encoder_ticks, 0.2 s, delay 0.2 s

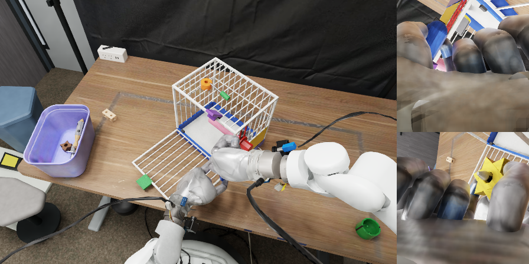R joints -32 -67 -21 -142 -106 52 -19, 432 -41 257, 82 16 -55, 19 -98 -1, 36, tips -48 -147 219, -52 -205 221, -19 -163 137, 1 -168 131, 22 -172 125. L joints 83 12 33 -118 37 15 22, 426 -39 132, 46 -78 -42, 86 51 -1, 21, tips -40 146 213, -42 191 217, -11 152 137, 10 155 132, 31 158 127. Camera 35 -43 880, 58 12 -80, 21 -98 0
1680,1288,1810,431,847,2645,1829,36,-48,-147,219,-52,-205,221,-19,-163,137,1,-168,131,22,-172,125,2991,2185,2426,703,2470,2221,2301,21,-40,146,213,-42,191,217,-11,152,137,10,155,132,31,158,127

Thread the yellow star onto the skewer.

1677,1284,1811,431,845,2641,1826,51,-50,-141,220,-54,-207,221,-19,-163,137,1,-168,131,22,-172,125,2991,2185,2426,703,2470,2221,2301,3,-40,146,213,-42,191,217,-11,152,137,10,155,132,31,158,127
